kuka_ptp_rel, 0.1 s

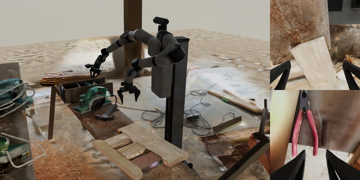R joints -31 80 -48 -63 46 12 -40, 365 -610 117, 39 5 -92, 35 -93 9, 35. L joints -53 74 -75 -142 -7 57 -59, 291 181 185, -4 0 -100, -100 1 4, 89. Camera 821 1766 871, -32 -88 -34, -94 34 0

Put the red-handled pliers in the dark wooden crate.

R: PTP_REL {A1 1.07, A2 -3.69, A3 2.96, A4 3.97, A5 -4.03, A6 -0.70, A7 -1.44}
R: GRIP(35.5)
